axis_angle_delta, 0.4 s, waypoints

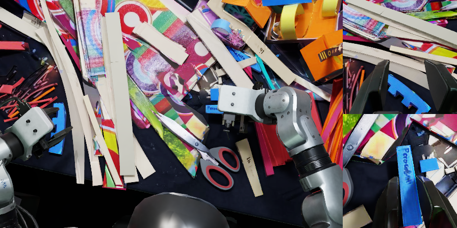R 318 -42 50, -1 57 -82, 100 8 4, 18. L 208 272 96, 64 -47 -61, -65 -75 -11, 40. Camera 105 26 953, 19 5 -98, 23 -97 0

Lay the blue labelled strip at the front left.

right position: -3.9 9.9 4.6; rotation: 0.59 -0.49 0.64 13.7; gripper: 0.0
left position: 0.9 -5.0 1.0; rotation: 0.26 -0.31 -0.91 22.1; gripper: 4.0
